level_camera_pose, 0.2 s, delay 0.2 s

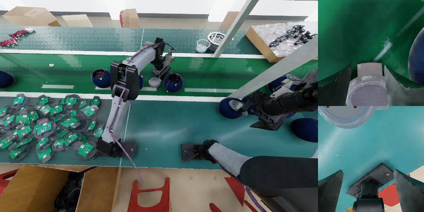R 387 386 104, 14 98 13, 69 0 -73, 76. L 13 541 470, 37 91 20, 61 -7 -79, 49. Camera 1145, 0 92 39, 100 0 0
R597597276514598513569500427076 L503635367537591520561493421049

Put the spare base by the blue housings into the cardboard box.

L503636367536591520562493422049
